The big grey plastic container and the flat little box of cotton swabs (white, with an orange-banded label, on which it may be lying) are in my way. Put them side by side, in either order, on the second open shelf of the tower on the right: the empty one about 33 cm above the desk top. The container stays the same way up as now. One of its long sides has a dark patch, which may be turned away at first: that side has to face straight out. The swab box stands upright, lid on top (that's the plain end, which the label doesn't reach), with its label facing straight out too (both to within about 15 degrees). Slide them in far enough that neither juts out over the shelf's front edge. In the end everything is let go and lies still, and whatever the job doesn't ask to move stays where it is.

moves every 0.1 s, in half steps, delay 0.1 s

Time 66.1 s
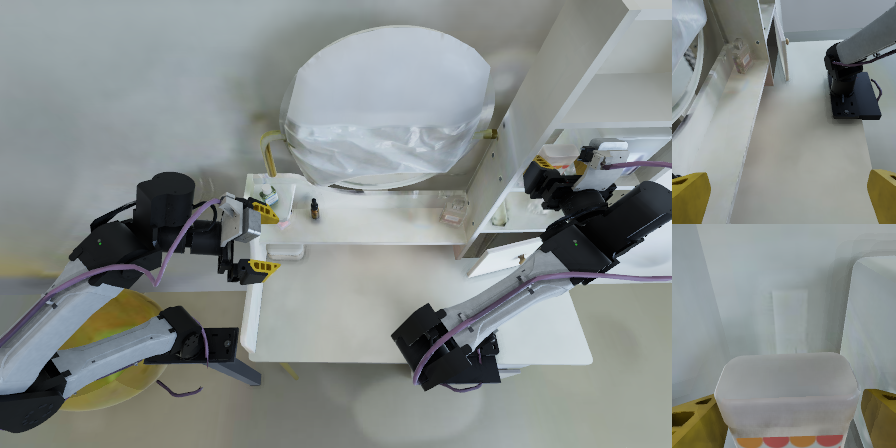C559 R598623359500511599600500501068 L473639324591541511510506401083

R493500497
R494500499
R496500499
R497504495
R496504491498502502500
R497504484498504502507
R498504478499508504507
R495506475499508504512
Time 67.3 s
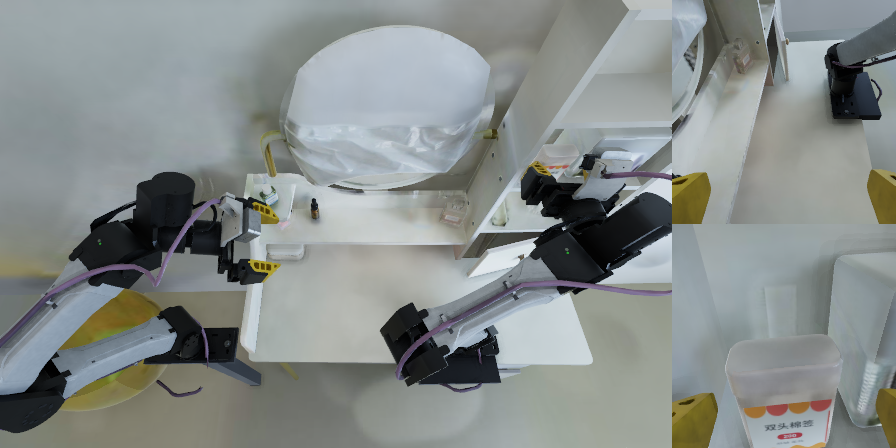C559 R597621352509510599600498491087 L473639324591541511510506401083

R497496447511520504500
R508510462508516511500
R510512469506514511500
R513510473506514509500
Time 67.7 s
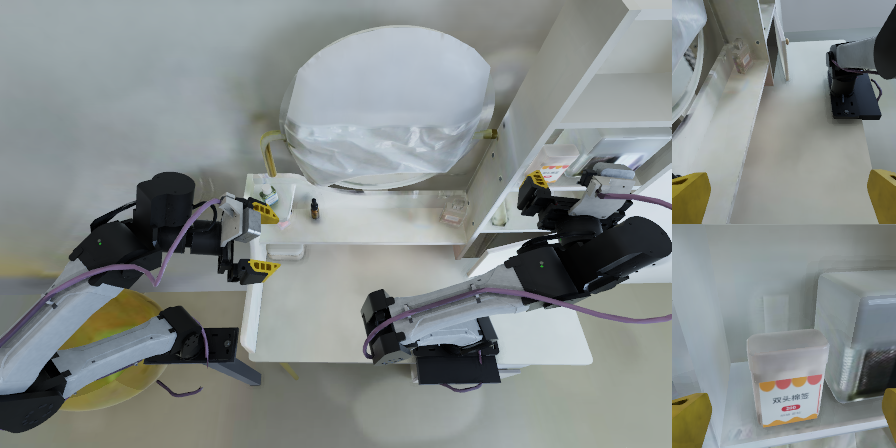C559 R596619345518504598598497482090 L473639324591541511510506401083

R514510471506516507500
R515510474505516505500
R513510483506510507500
R515512485504510507500
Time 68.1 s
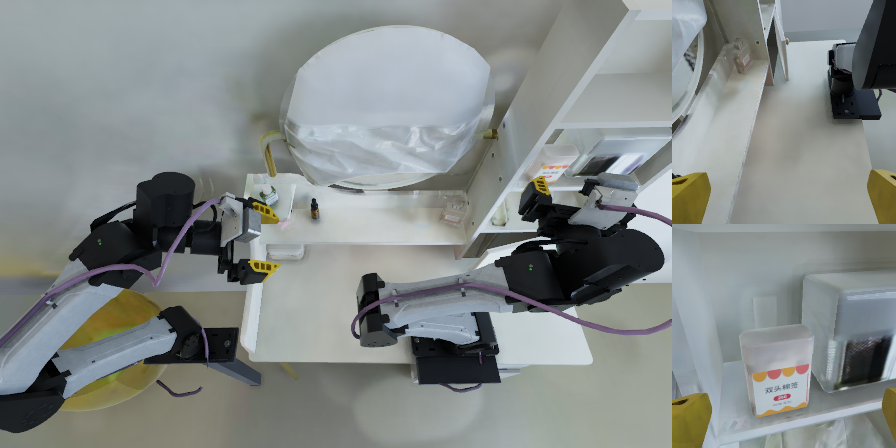C559 R597618341525502597597497475090 L473639324591541511510506401083

R517514484504512507500
R521514481503516505500
R520516480503516505500
R519514484503514505500
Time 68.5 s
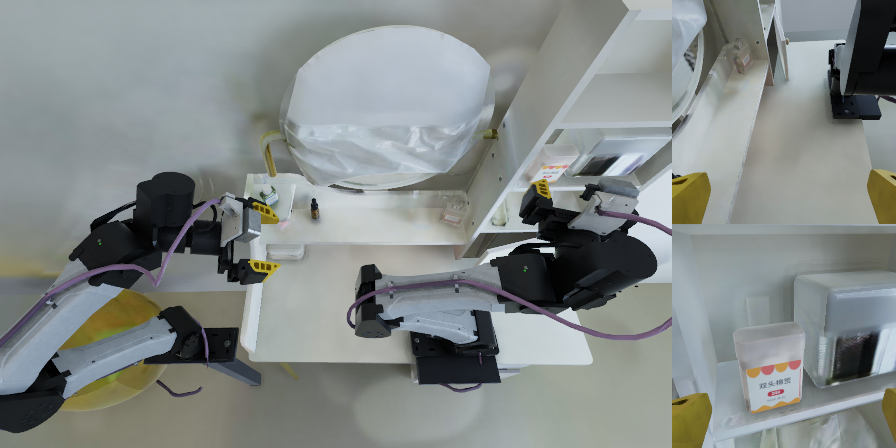C559 R598618339530500595595496470090 L473639324591541511510506401083

R518514490502510508500
R515514495502506508500
R513512495502506508500
R513512495502506508500
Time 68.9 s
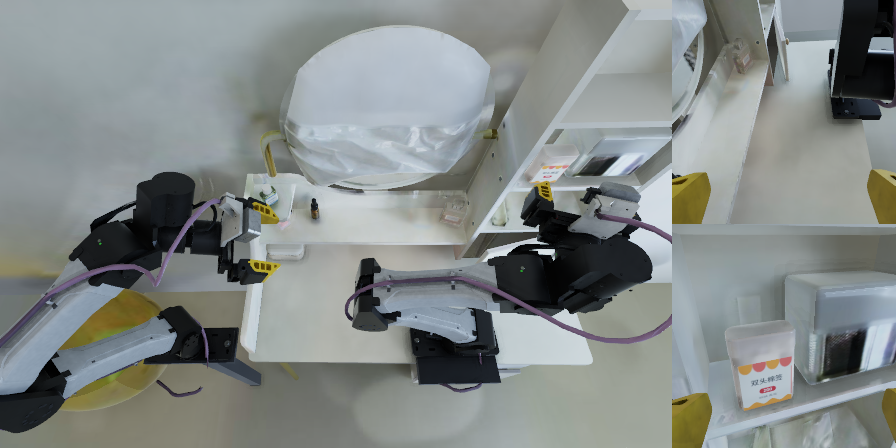C559 R598619338532500595595496468090 L473639324591541511510506401083

R515512495502506508500
R513512495502504508500
R509510496501504506500
R507504496
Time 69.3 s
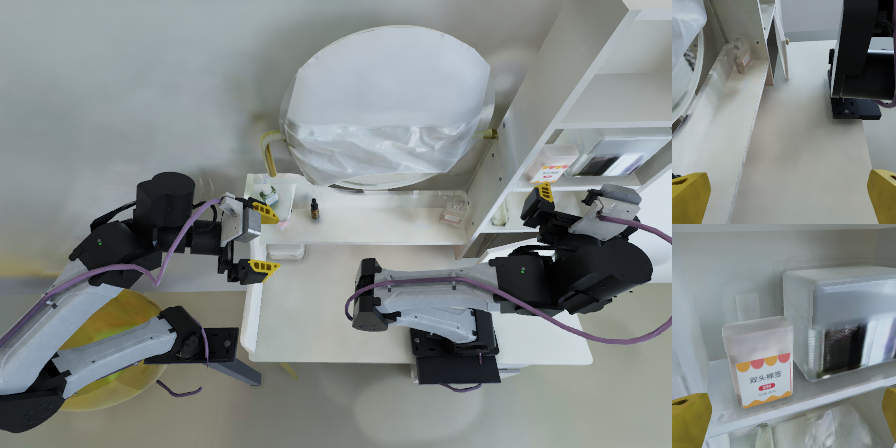C559 R599620338532500595595499468090 L473639324591541511510506401083

R506502499
hold
hold
hold
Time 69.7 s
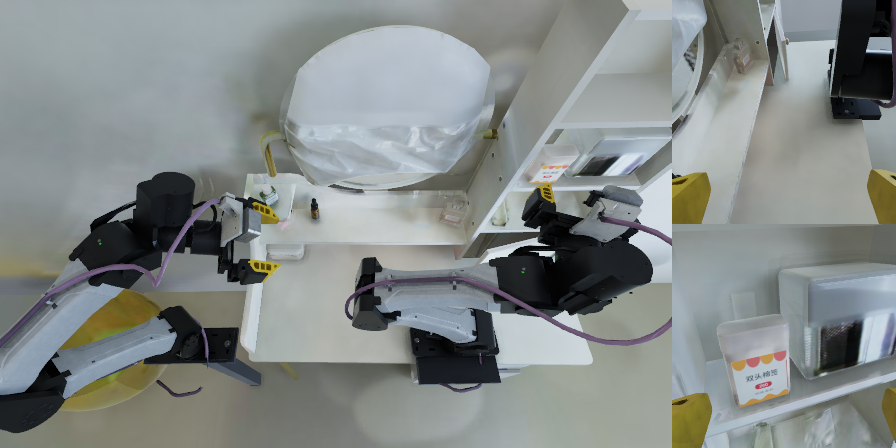C559 R599620337533500594594500467090 L473639324591541511510506401083

hold
hold
hold
hold
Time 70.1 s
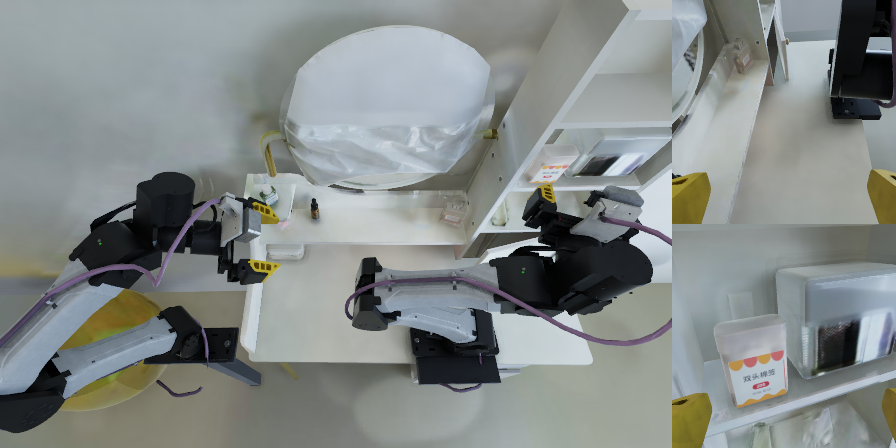C559 R600620337534500594594500466090 L473639324591541511510506401083

hold
hold
hold
hold
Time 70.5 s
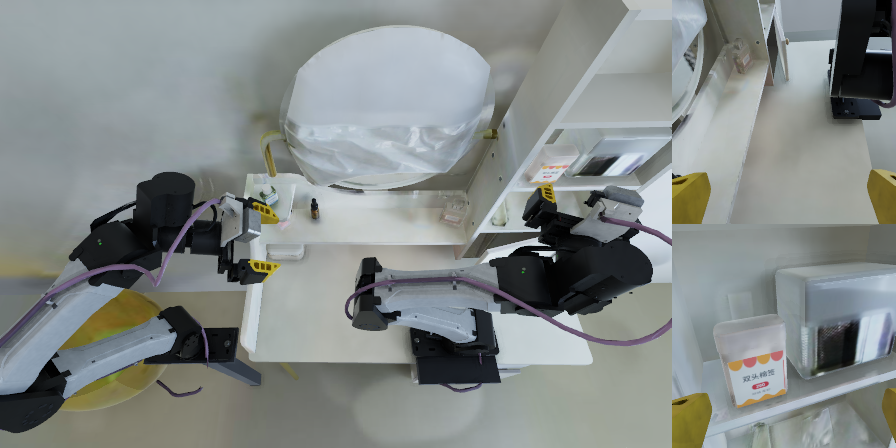C559 R600620337534500594594500466090 L473639324591541511510506401083

hold
hold
hold
hold
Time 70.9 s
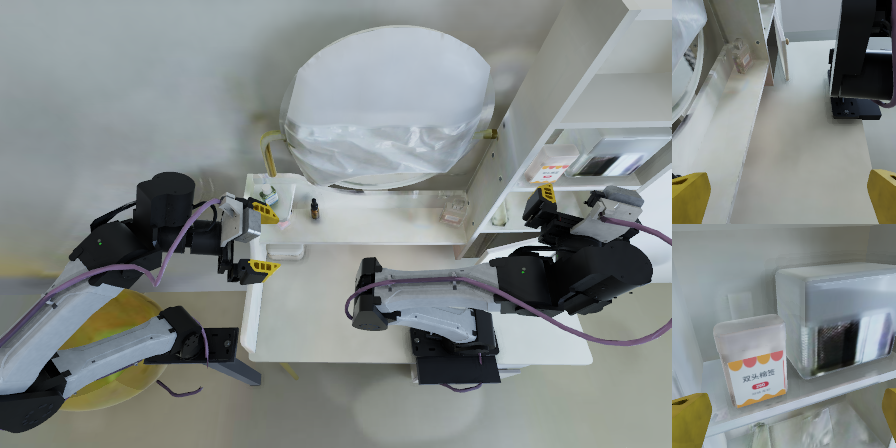C559 R600620337534500594594500466090 L473639324591541511510506401083

hold
hold
hold
hold
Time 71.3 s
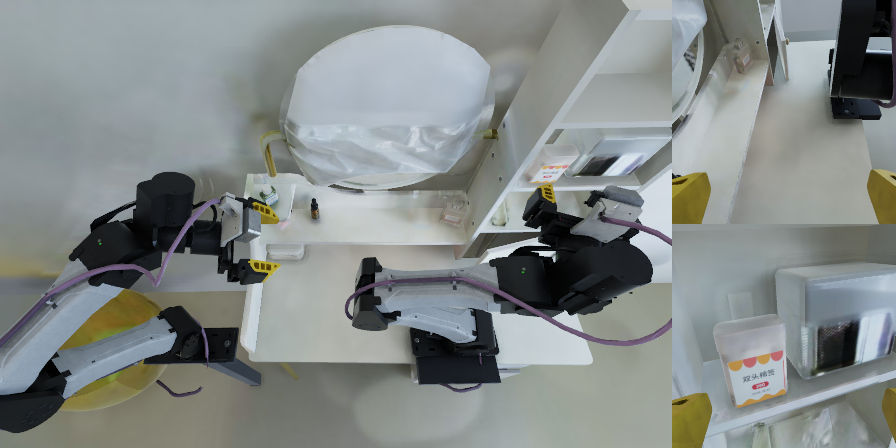C559 R600620337534500594594500466090 L473639324591541511510506401083

done
